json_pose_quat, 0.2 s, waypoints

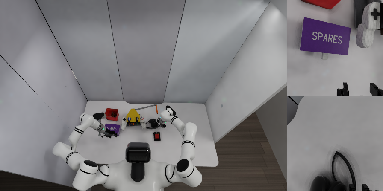R 448 -192 63, 16 3 -99, -74 -65 -14, 18. L 317 202 153, 0 -38 -93, -1 -93 38, 47. Camera -121 -16 1337, 57 -2 -82, -1 -100 1
{"right": {"position": [0.448, -0.192, 0.063], "rotation": [0.049, -0.906, 0.415, -0.067], "gripper": 0.018}, "left": {"position": [0.317, 0.202, 0.153], "rotation": [0.191, 0.982, -0.003, -0.001], "gripper": 0.047}}

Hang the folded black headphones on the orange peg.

{"right": {"position": [0.450, -0.190, 0.054], "rotation": [0.051, -0.906, 0.414, -0.066], "gripper": 0.017}, "left": {"gripper": 0.046}}
